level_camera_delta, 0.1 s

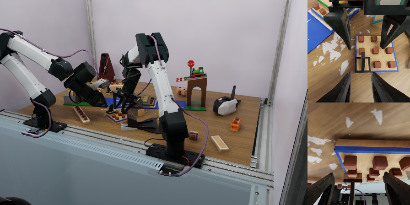R -161 465 1095, -41 87 -28, 61 3 -80, 67. L -229 429 1064, 58 71 41, 59 -1 -81, 28. Camera 503, 0 37 93, 100 0 0

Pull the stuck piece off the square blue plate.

R498507493497502499499 L500500500500500500499
